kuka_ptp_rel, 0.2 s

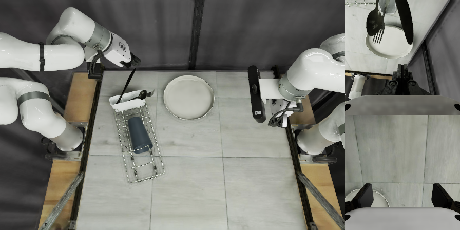R joints 0 -39 0 40 -4 79 0, 20 -264 287, 4 -4 -100, -100 0 -4, 89. L joints 24 -41 16 24 -7 33 -151, 233 222 277, 14 -53 -83, 97 26 0, 0. Camera -310 73 984, 41 0 -91, 1 -100 0

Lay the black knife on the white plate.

L: PTP_REL {A1 0.10, A2 -0.17, A3 0.05, A4 -0.12, A5 -0.14, A6 0.02, A7 -0.21}
L: GRIP(0.4)
